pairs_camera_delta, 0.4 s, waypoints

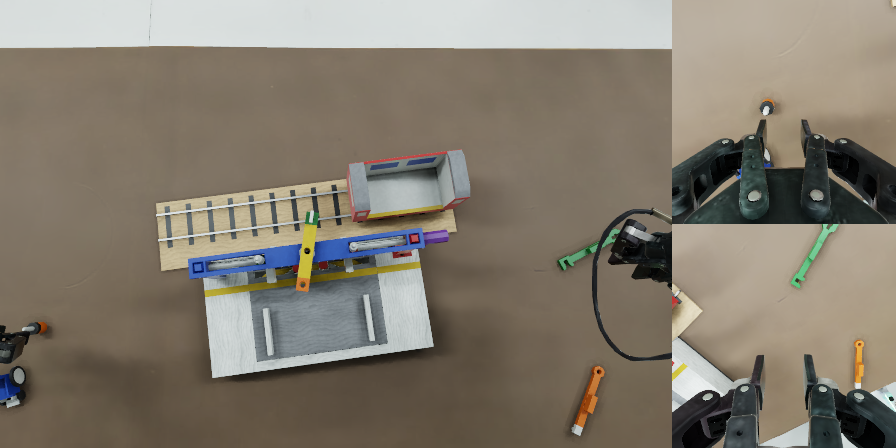R 391 54 618, -1 15 99, 83 55 -7, 31. L -514 177 730, 3 11 99, 98 20 -6, 37. Camera 873, 1 -15 -99

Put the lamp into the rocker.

R: position x=+0 y=+0 z=+0 rotation rx=-0.3 ry=-0.1 rz=+0.2 grip=-1 | L: position x=-25 y=-1 z=+28 rotation rx=-2.2 ry=-2.6 rz=+0.7 grip=+1
